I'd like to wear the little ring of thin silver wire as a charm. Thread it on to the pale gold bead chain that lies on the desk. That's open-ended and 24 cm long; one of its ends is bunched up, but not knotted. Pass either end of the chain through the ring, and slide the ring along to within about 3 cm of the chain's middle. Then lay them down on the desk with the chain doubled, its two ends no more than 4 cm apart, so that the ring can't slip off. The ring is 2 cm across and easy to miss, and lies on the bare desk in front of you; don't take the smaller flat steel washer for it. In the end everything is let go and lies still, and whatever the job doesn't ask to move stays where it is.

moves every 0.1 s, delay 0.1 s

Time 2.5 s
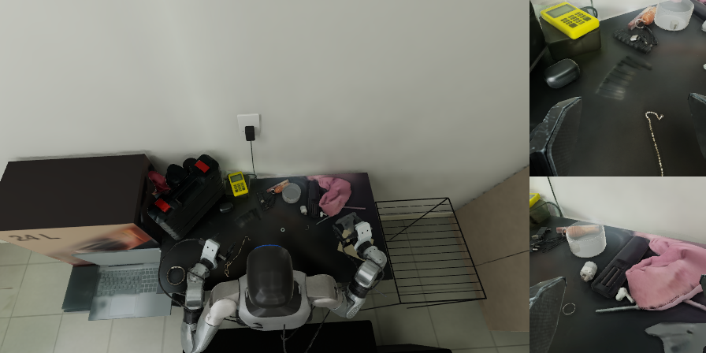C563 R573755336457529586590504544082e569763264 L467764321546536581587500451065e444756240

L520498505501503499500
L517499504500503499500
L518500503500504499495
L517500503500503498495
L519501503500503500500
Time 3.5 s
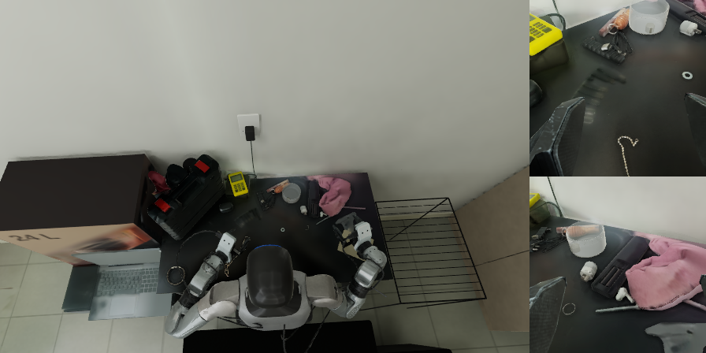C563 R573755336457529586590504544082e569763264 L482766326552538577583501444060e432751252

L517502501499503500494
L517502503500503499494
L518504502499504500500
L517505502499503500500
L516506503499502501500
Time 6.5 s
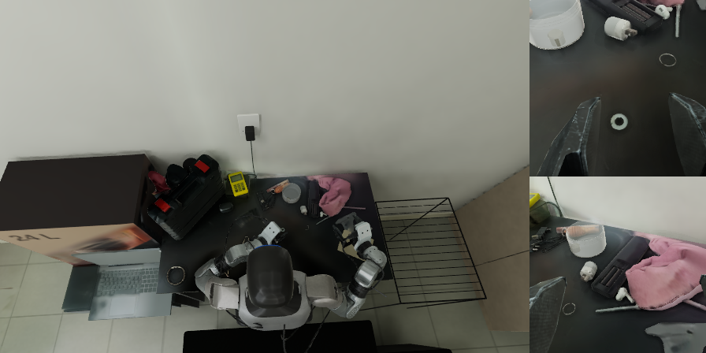C563 R573755336457529586590504544082e569763264 L521781334567546558565500424040e449766289

L516501507502503500500
L515499506502502500500
L515499506502502500495
L515500506502503500495
L516500507502503500500
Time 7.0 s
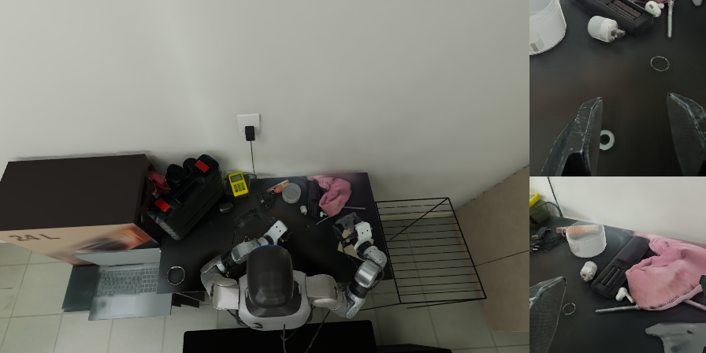C563 R573755336457529586590504544082e569763264 L527784336569548555563500422036e454767292

L516500506502503500500
L515499505502503499500
L514499506503502499500
L513498506503502499500
L513496505503502499500
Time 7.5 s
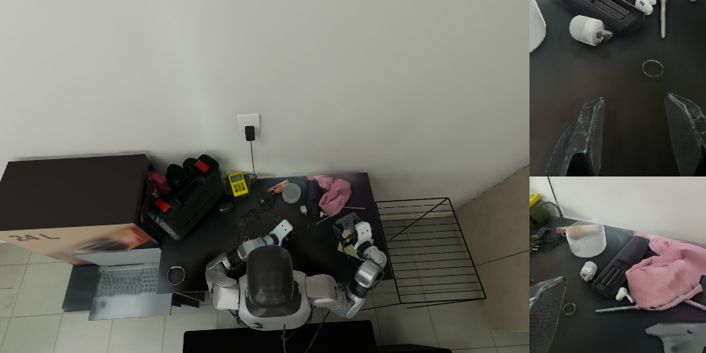C563 R573755336457529586590504544082e569763264 L532787337570549552560500420035e458767294

L511496505503502499500
L511495505503502499500
L509494505503502499500
L509493505503502499500
L508493505503501499500
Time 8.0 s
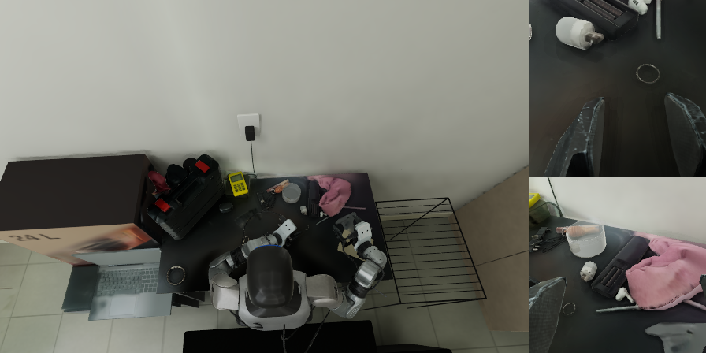C563 R573755336457529586590504544082e569763264 L535789337571550550558500419035e460767296

L509493505503501499500
L509493504503501499500
L509493504503502498500
L509493504503502498500
L508493505503502499500
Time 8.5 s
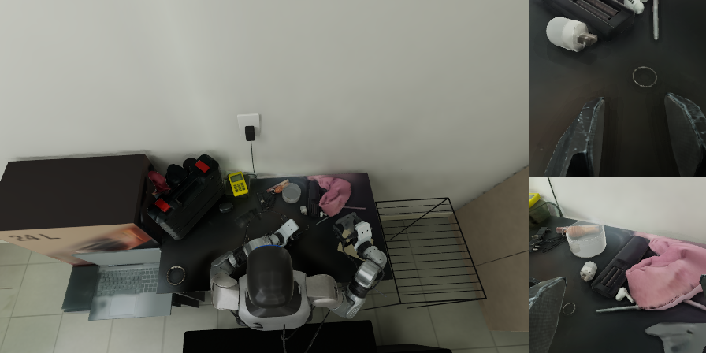C563 R573755336457529586590504544082e569763264 L537790337571550549557500418035e462767296

L509493505503501499500
L509493504503501499500
L509493504503501498500
L509493505503502498500
L508492505503502498500
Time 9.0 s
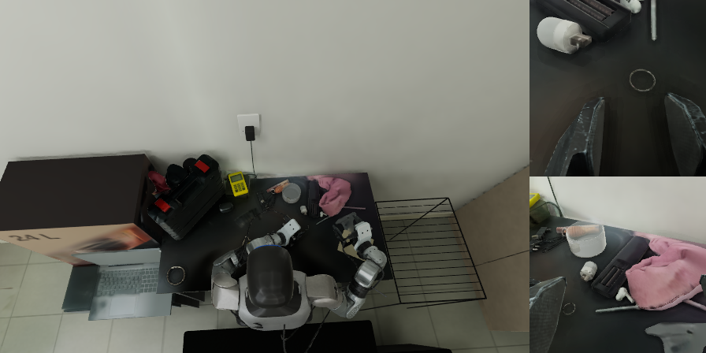C563 R573755336457529586590504544082e569763264 L539792338571551548556500417035e464767297

L507491504503501499500
L506490503503501499500
L505490503503501498500
L504490504503501498500
L504490504503500498500
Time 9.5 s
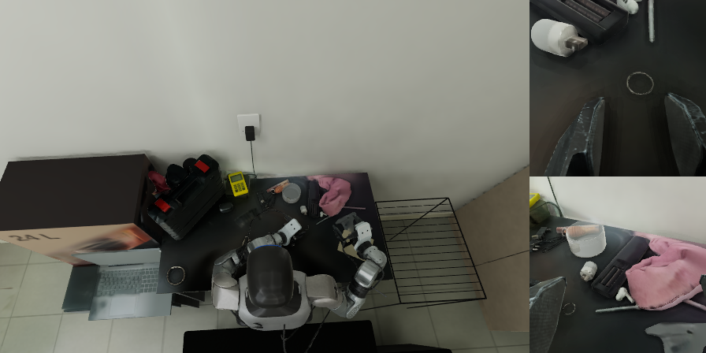C563 R573755336457529586590504544082e569763264 L540792338572550548555500417035e464767297

L503492503
L502494502
L501496502
L500497501
hold
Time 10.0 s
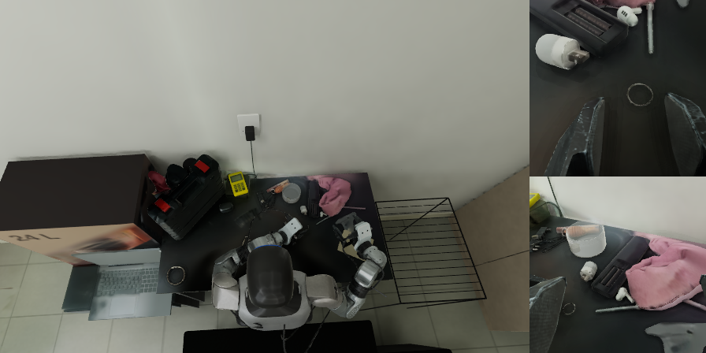C563 R573755336457529586590504544082e569763264 L540790339573549549555501417035e465767298

hold
hold
hold
L503502500
L506504501
L507505501
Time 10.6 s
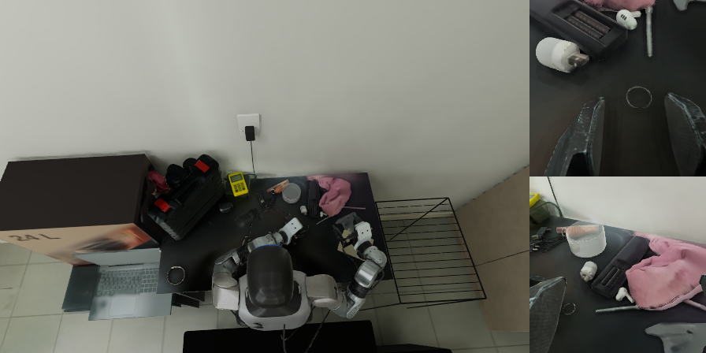C563 R573755336457529586590504544082e569763264 L541789339573548549556500417035e465767298

L507505501
L507505499
L506505499
L505505499
L504504499
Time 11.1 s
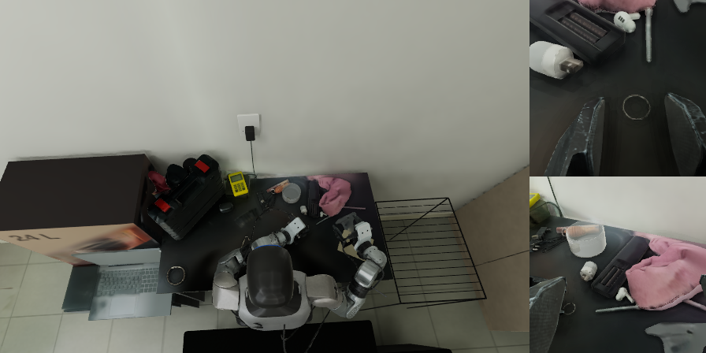C563 R573755336457529586590504544082e569763264 L544791340572548550556501417035e468767298

L503504499
L502505499
L501506498
L502507498
L501506497
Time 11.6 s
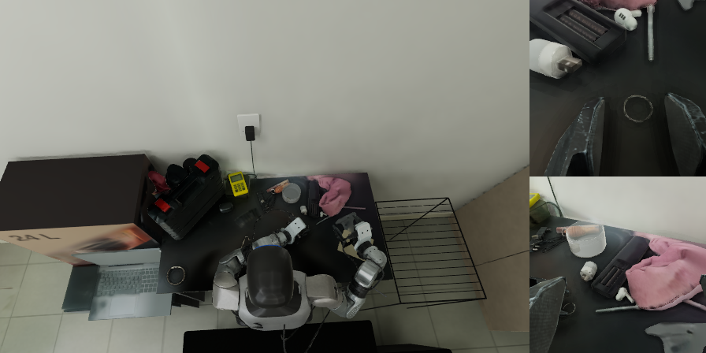C563 R573755336457529586590504544082e569763264 L544792340572548550556501417035e468767298

L501507497
L501507497
L500508498
L501508497
L501507496
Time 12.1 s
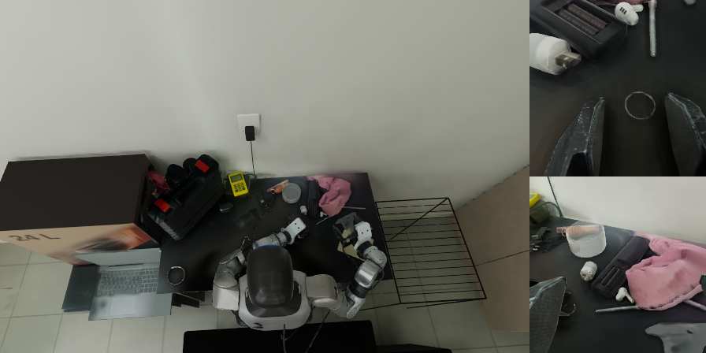C563 R573755336457529586590505544082e569763264 L544794340572548550556501417035e469767298

L501506496
L501504496
L501504497
L501504497
L501504497
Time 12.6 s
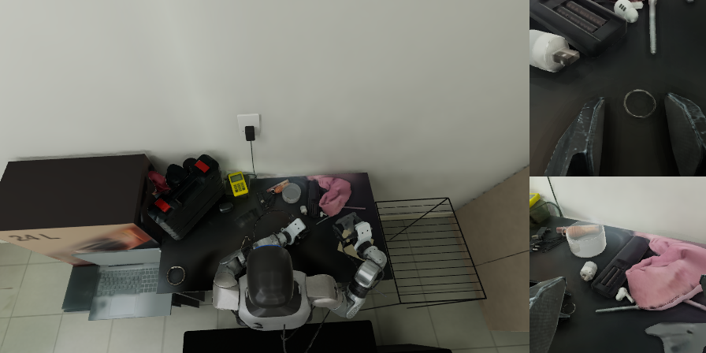C563 R573755336457529586590505544082e569763264 L544794340572547550556501417035e469767297

L500503497
L500503497
L500503497
L499503498
L499503498
L499503498
L499503499
L499503499
L499503499
L499502499
L499502500
L499502500
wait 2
L499501500500500501495
L500501500500500501495
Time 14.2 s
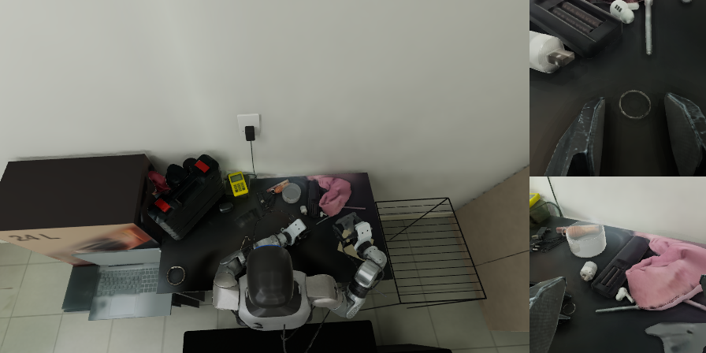C563 R573755336457529586590505544082e569763264 L545794340573547550556501417033e469767297

L500501500500500500490
L499500500500500500490
L499500501500500500490
L500501500500500500490
L500501500500500500490
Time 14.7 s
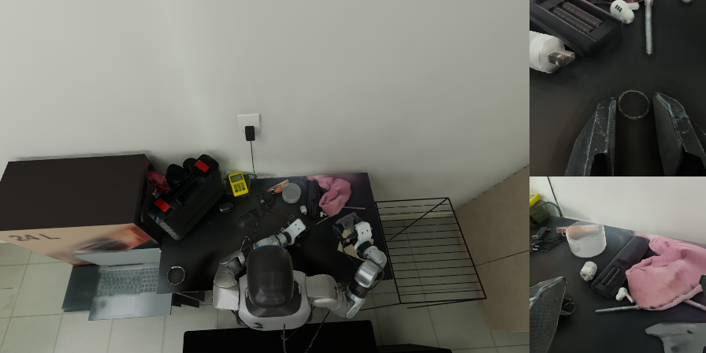C563 R573755336457529586590505544082e569763264 L545794340573547550556501417020e469767297

L500500500500500500490
L500500500500500500495
L500500500500500500495
L500500500500500500495
L500501500500500500505
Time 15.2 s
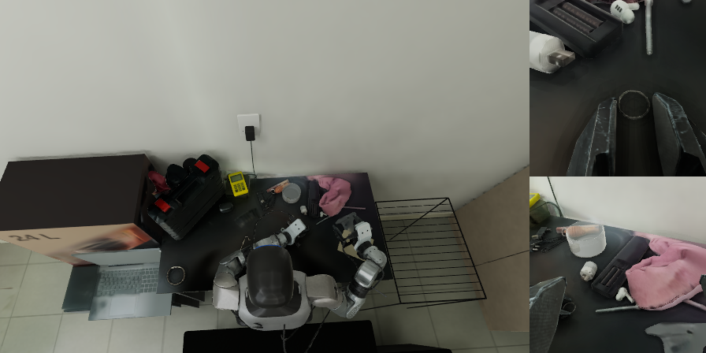C563 R573755336457529586590505544082e569763264 L545794340573547550556501417020e469767297

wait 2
L500499500500500500508
L501497501501500499500
L502495501502500497500
L503492502503500496500
R500500500500500500495 L504488502504500494500
R500500500500500500495 L505483503504500493500
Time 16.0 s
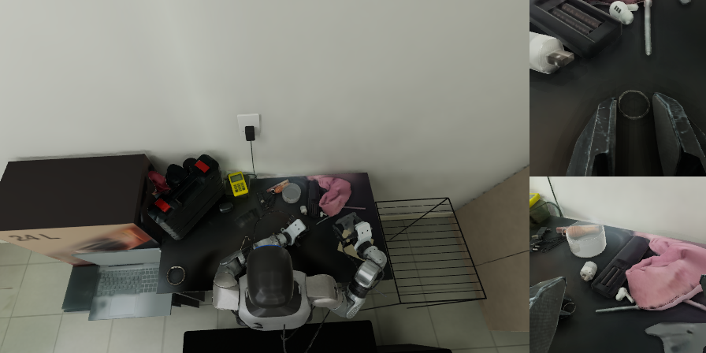C563 R573755336457529586590505544081e569764264 L545794339574546550555501417020e468768297

R494501499500498500495 L501481504504500493500
R488502498500497499495 L496480504504500495500
R483503498499496499495 L494478504504499495500
R485503498499496499495 L496478504503499495500
R485504498499496499495 L496478504503499494500
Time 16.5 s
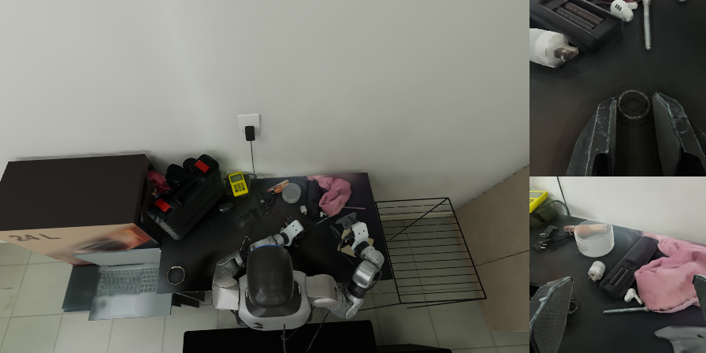C563 R568756336454529584588504547072e568764263 L542793339575545549554502416020e465768296

R484505498499496499495 L494479505503499494500
R482504498499495499495 L493479504503498494500
R483504498499495498495 L493479504503499494500
R483505498499496499495 L493479504503499495500
R483505497499496499495 L493479505503499495500
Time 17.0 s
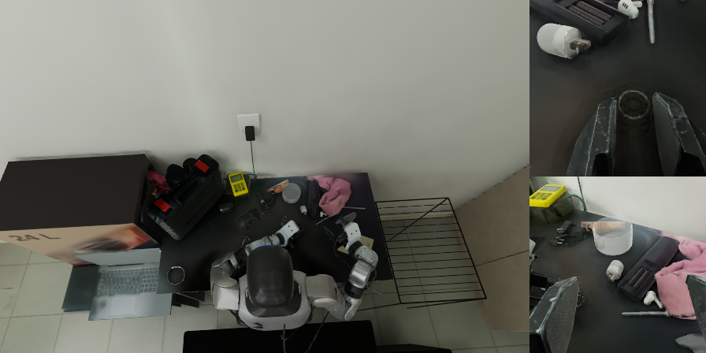C563 R561757335449531580585503553063e566765263 L537791338574545550555502416020e461768295

R482505498499496499495 L494479504502499494500
R488504498499497499495 L497481505503499494500
R488504499499497499495 L494481505503499494500
R487504498499497499495 L491481504503499495500
R484505498499496499495 L488480504503498495500
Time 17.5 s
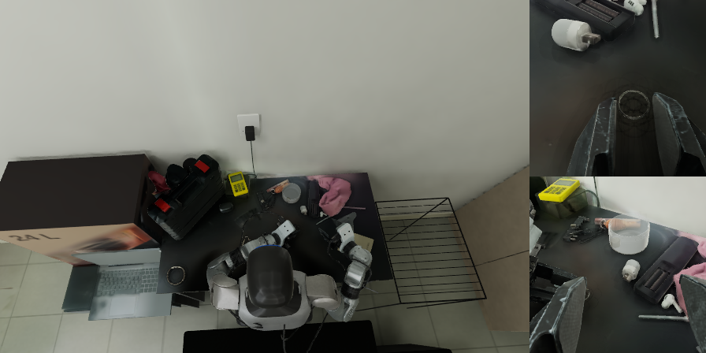C563 R555759334445532577582502558055e565765262 L533790337574545550555502416020e457767294

R484505498499496499495 L488479503503499495500
R484505498499496499495 L488479504503499494500
R483505498499496499495 L488479504503499494500e489499493
R483505498499496499495e501498494 L488480504503499494500e490499492
R485505498499496499500e502497494 L489480506504498495500
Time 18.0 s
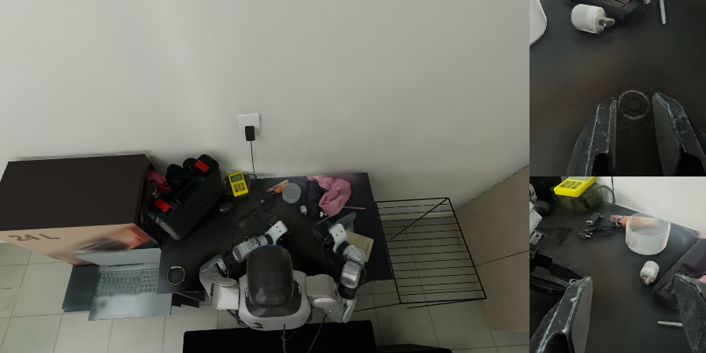C563 R549761333442534574579502562046e564766261 L527789335575546548555498416020e451766291

R484504498500495500495 L487481508506498496500
R482503499501495500495 L488482506505499496500
R482503498500495499495 L486482506505499495500
R483504498500495499495 L487480506505499495500
R484505498499496499495 L487480506505498495500
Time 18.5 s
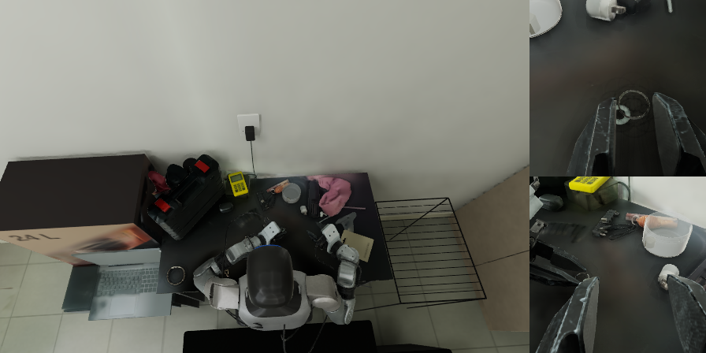C563 R542762332437535569574501567038e564765260 L519788335574546549555500417020e446764288

R484506498499496499500 L487480505504499495500
R483505498499496499500 L487481504504499494500
R485505498499496499500 L489482505504499494500
R484504498499496500495e504497499 L490481505505499494500
R484505499500496499495e505497499 L488482506505499495500
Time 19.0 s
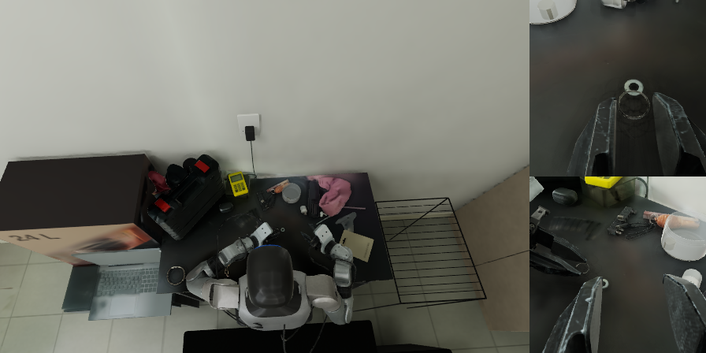C563 R536765332435537566571500570034e564765260 L513788334574546549556499417020e441762284

R482504498500495500495 L486482506505499496500
R481504498500495500495 L486482506505499495500
R482504498499495500500 L486482506505499495500
R482505499500495499500 L486483506505499495500
R483505499499495499500 L486483506505499496500
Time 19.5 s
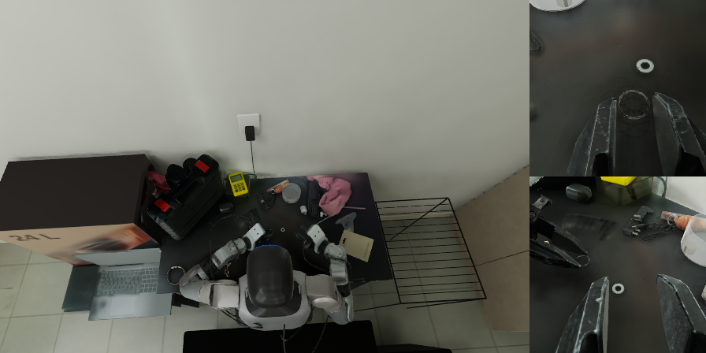C563 R529767331430538561566501575027e564765260 L505788333574547549556499417020e436759280

R485505498500496499500 L489483506505499496500
R486505499500496499495 L488483506505499496500e495496491
R485506498499496499495 L488483506506499495500e495497490
R483505499499496499495 L485483507506498496500
R483506499499496499495e505499506 L484483509507499497500
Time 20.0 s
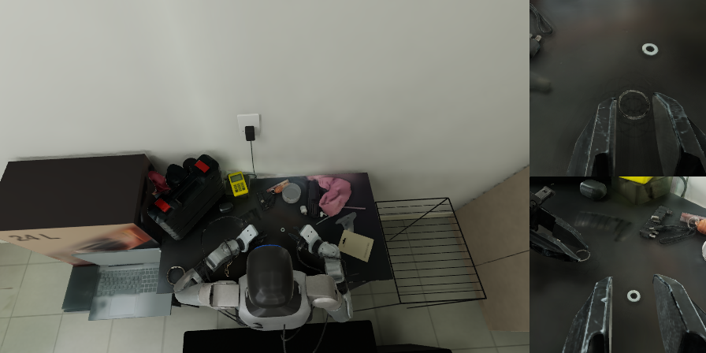C563 R524769331428539557562500579022e564766262 L500787331574546548556496417020e434757276

R483506499499495499495e505498506 L483485508506499498500
R482506498499495500500 L483486508506499497500
R481504498500495501500 L483486507506498497500
R484504498500496500500 L486485508506498497500
R485505499500496499500 L486485508506499497500
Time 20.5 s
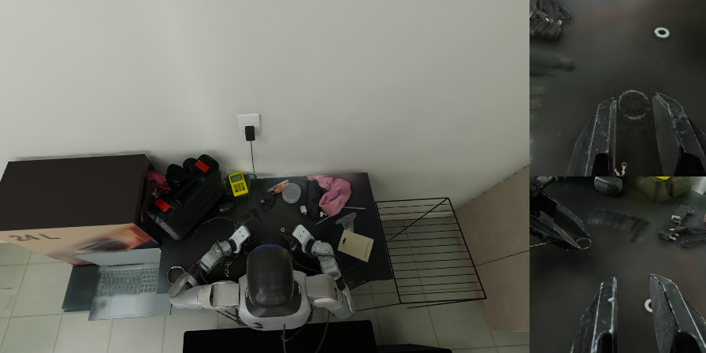C563 R517771330425542551556500583017e565766265 L492787331574547549557497418020e431753272

R485505499500496499500 L485485507506499497500
R484507499499496500500 L483487507506498497500
R484507499499496500500 L483486507506498497500
R483506499499495500500 L483486508506499497500
R482505499500495499500 L482486508506499498500
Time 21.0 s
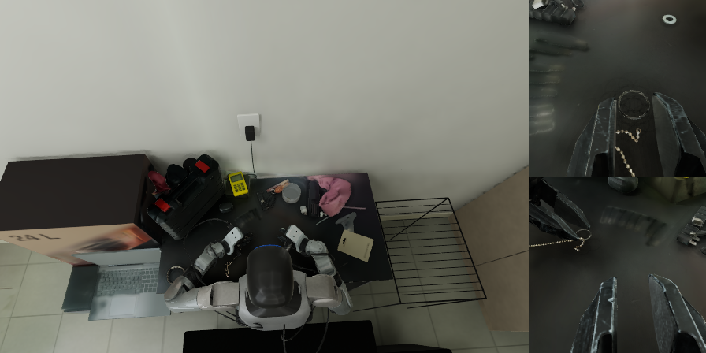C563 R511774330423543546551500586017e564767268 L485788329574546549557497418020e429750269

R482505499500495499500 L482486508506499498500
R485505499500496500500 L485486508506499498500
R486506499499496500500 L485486508506499498500
R484505499500496500500 L484487508506499498500
R483505500500496500500 L482487508506498498500e499498493
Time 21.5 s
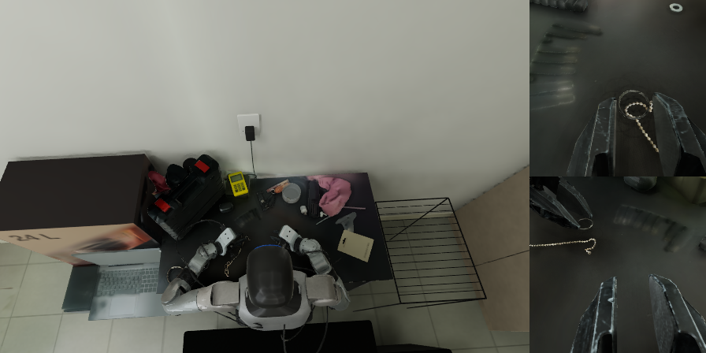C563 R505777330421545541546500589017e563767272 L479788329574546549557496418020e428747267

R482505499500496500500 L482487508506498498500e500499493
R482505500500495499500 L481487508507499499500
R482505499500495499500 L481487508507499500500
R483506499500495499500 L480488508507499500500
R485505499499496500500 L483488508507499500500
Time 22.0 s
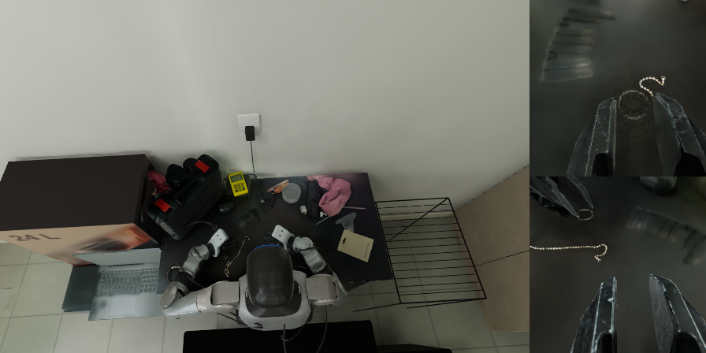C563 R499780330419547536540500592017e561768276 L471788328574546549558496418020e428747265

R484504500500496500500 L486487508507499499500
R483504500500496500500 L488487508506499499500
R483505500500496500500 L489487508506499499500
R484505500501495500500 L489488508506499499500
R485504500501496500500 L490488508506499499500
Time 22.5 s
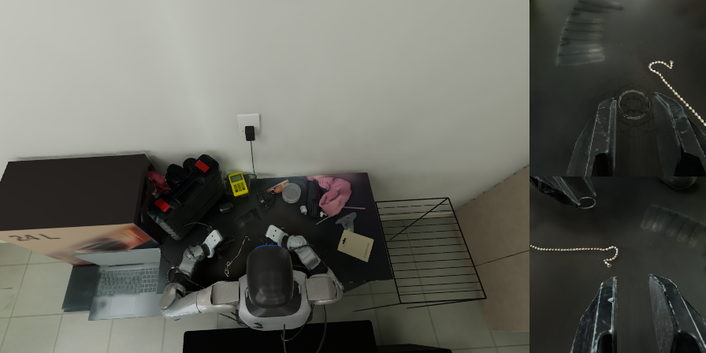C563 R493783330418549531535501593017e558769279 L467789327574546549558496418020e427746264

R486503499501496500500 L490488508506499499500
R486502499501496500500 L491487508506499499500
R487501500501496500500 L492487508506499499500
R488501500501497501500 L492487509506499500500
R489500500500497501500 L493488509507499500500
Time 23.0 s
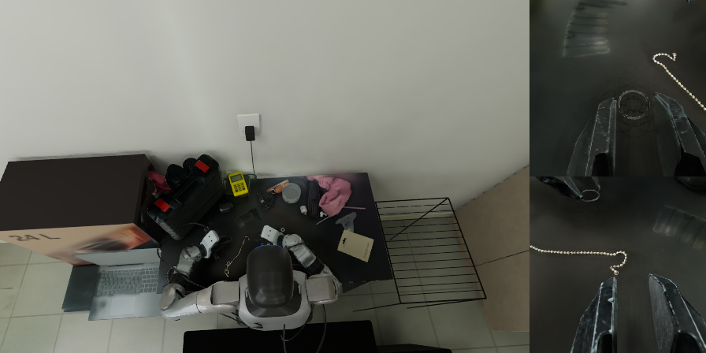C563 R489786330418550527531500595017e556769282 L465789327574546549558495418020e427746264

R491499500 L494488508507499500500
R491498500 L495487508507499499500
R491499499501498501500 L497488508506499499500
R490498500501497501500 L497488509506499500500
R490498500502497501500 L497488509506499499500
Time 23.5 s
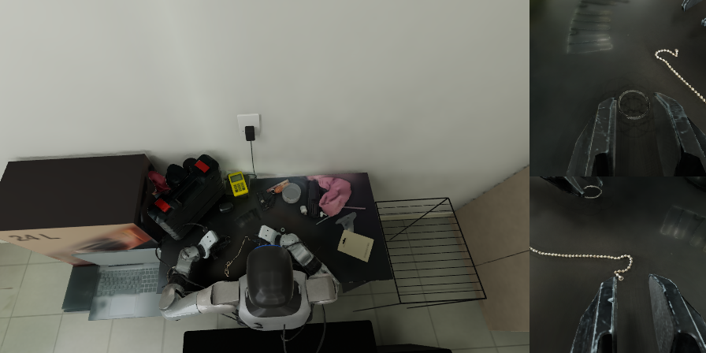C563 R487787330417550525530501595017e555769283 L464789327574546550558496418020e427746264

R490498500 L498487509506499499500
R491499499501498501500 L498489508505499499500
R491498500 L499493505503499500500
R491498500501497500500 L500496503
R490498500501497501500 L500498501
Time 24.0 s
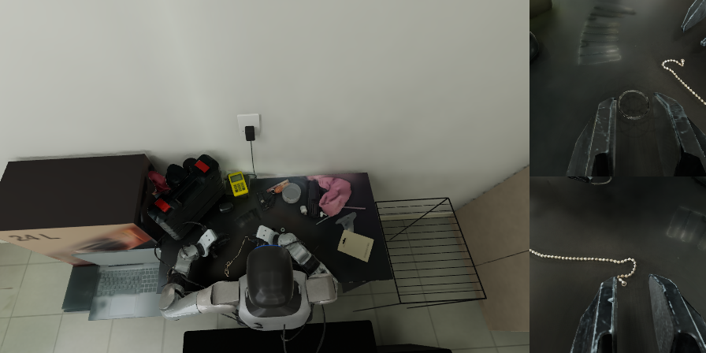C563 R485788330417551523528501596017e554769284 L463786329573543552558499419020e427746264

R490498500501497501500
R490498499
R492497500
R494496500
R495495500
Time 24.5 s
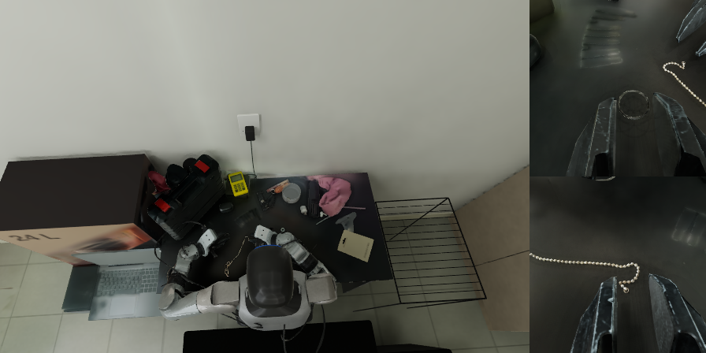C563 R483789330417551522526502596017e553769285 L463786329573543553558500419020e427745264

R495495500
R495494500
R496496499
R497497499
R498498500
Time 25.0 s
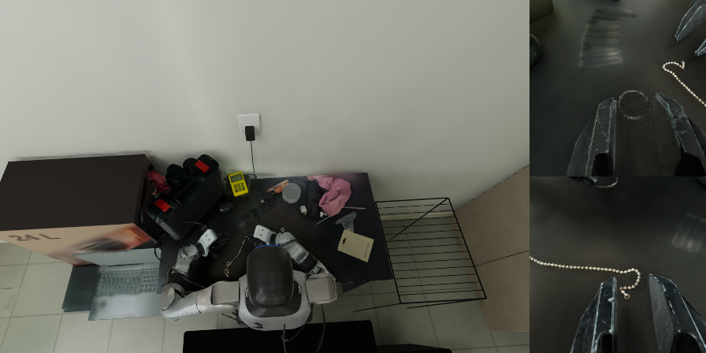C563 R482789330416551522525501597017e552769286 L463786329573543553558500419020e427745264

hold
hold
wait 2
R499502500500506500500
R497505500500513500500
R497507500500517499500
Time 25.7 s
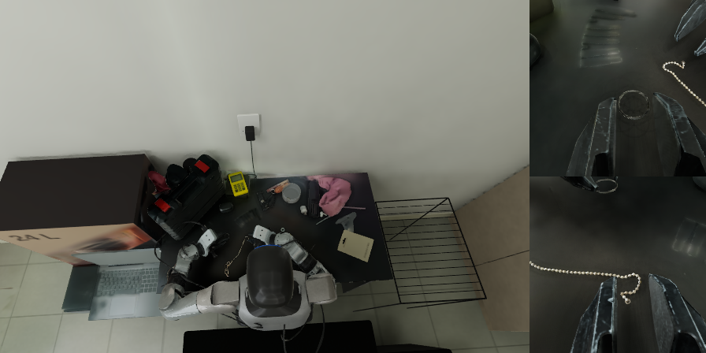C563 R481789330417549527531501595017e551770284 L463786329573543553558500419020e427745264

R497507500500518499500
R499508500501512498500
R500508499500506499500
R500508499
R499508498
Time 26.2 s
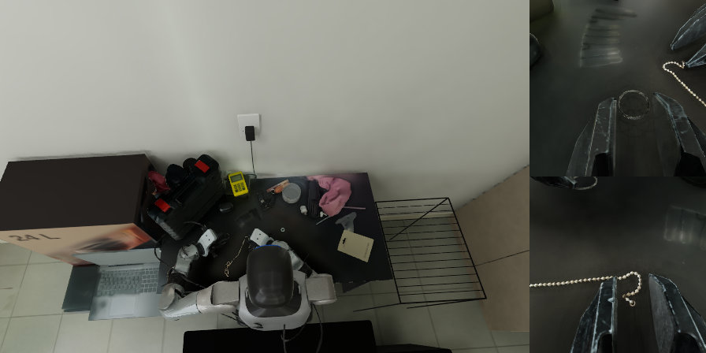C563 R481791330423550540546500589017e547772278 L463786329573543553558499419020e427745264

R499508498
R499507497
R499507497
R499505497
R499504497
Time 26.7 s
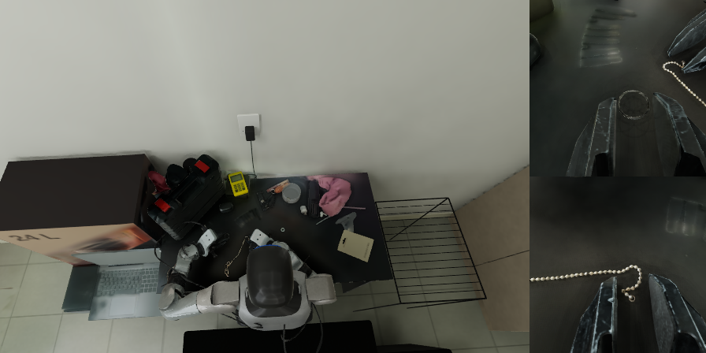C563 R481793330423550540547500589017e547772277 L463786329573543553558499419020e427745264

R499502497
R499502497
R499502497
R499502497
R500502497
R500501498
hold
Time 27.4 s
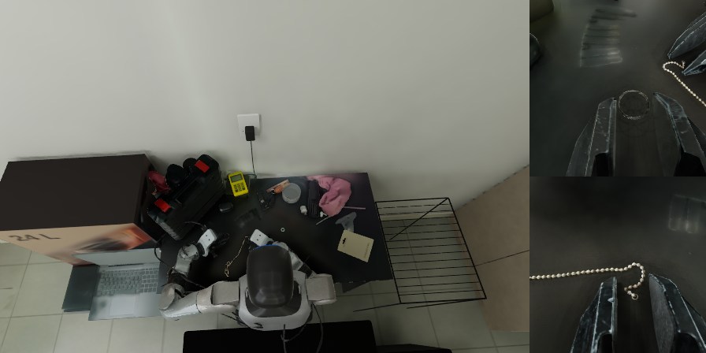C563 R481794330423550540546500589017e547772277 L463786329573543553558499419020e427745264

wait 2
R500501499500500500495
R500501499500500500495
R500501500500499500492
R500501500500499499493
R500501500500499499495
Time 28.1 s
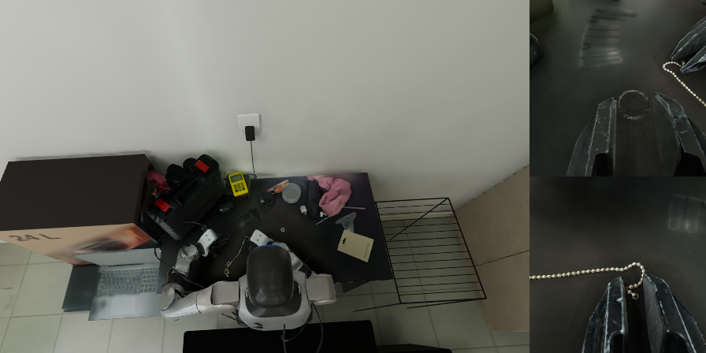C563 R481794330423550540547500589007e547772277 L463786329573543553558499419020e427745264

R501501500500500500495
hold
hold
hold
hold
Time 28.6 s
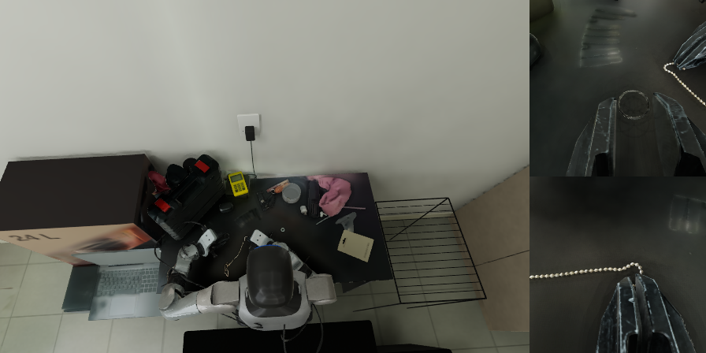C563 R481794330423550540546500589001e547772277 L463786329573543553558499419020e427745264

R500501500500500500505
hold
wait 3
R501497500500500500508
R501494500500500501500
R502488499501500503500
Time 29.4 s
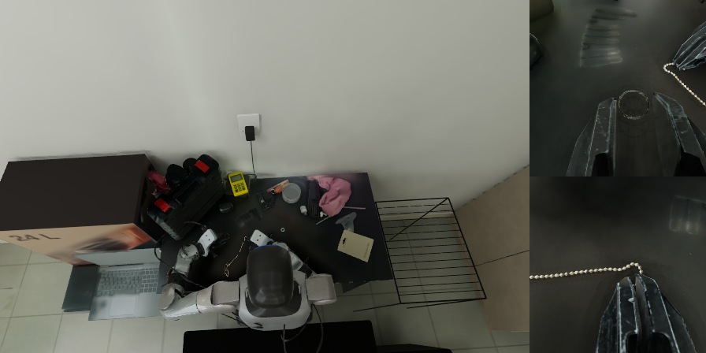C563 R481794330423550540546500589001e548772277 L463786329573543553558499419020e427745264

R502483500503500505500
R501477502504500506500
R499480503504499506500
R501480502503499506500
R503481502503500506500
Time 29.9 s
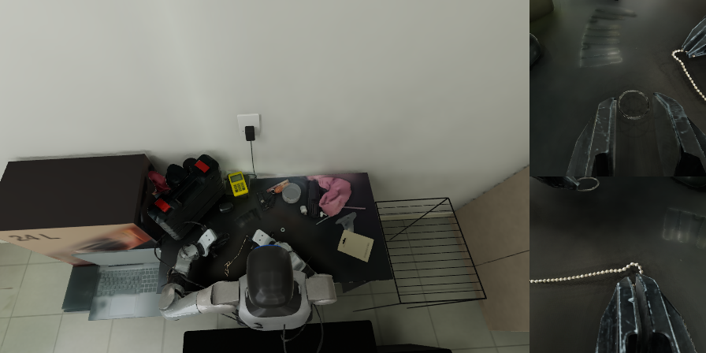C563 R483790329421547540546500589001e549772276 L463786329573543553558499419020e427745264

R504476502504500507500
R504476502504500507500
R505476502505499507500
R504477502504499507500
R506477502504499506500
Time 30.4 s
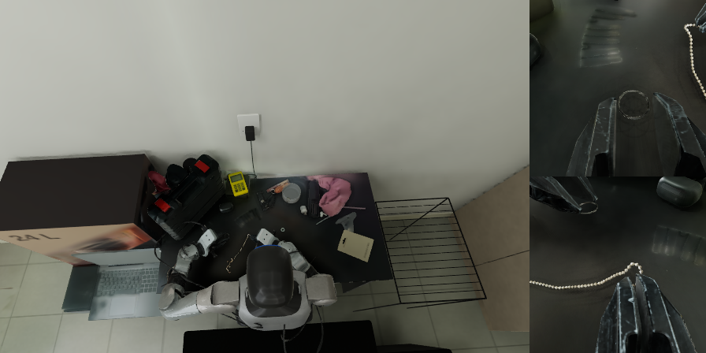C563 R485783330418540541545500589001e551771275 L463786329573543553558499419020e427745264

R506476502504499507500
R508478501504500506500
R508478502504500506500
R508476502505500507500
R508476502505499507500
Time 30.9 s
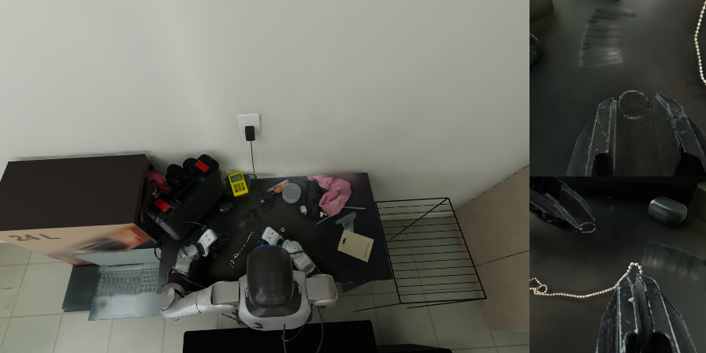C563 R489776330416533542545501589001e554771273 L463786329573543553558499419020e427745264

R508477501504499507500
R506479502504499506500
R507480501504500506500
R508480501504500505500
R509478501505500506500
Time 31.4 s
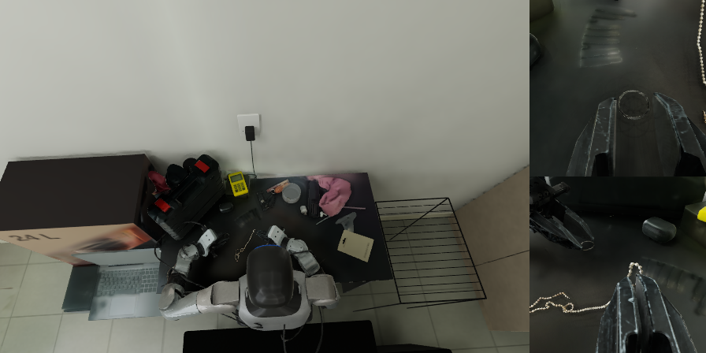C563 R492770330413526543545501590001e555770273 L463786329573543553558499419020e427745264

R509477502505499506500
R509478501504499506500
R509477501504499506500
R509478501504500506500
R509482501504500505500
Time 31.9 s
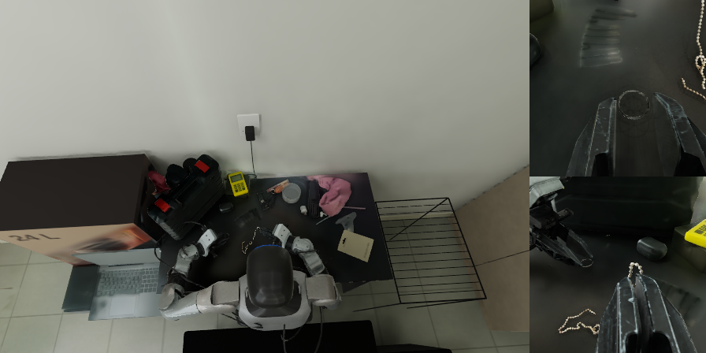C563 R496763331411518543544501590001e557770272 L463786329573543553558499419020e427745264

R508481501504500505500 L503500500
R508479500504499505500 L505500500
R508478500504499506500 L507500500
R508478500504499506500 L508501499
R508478501505500506500 L509502499
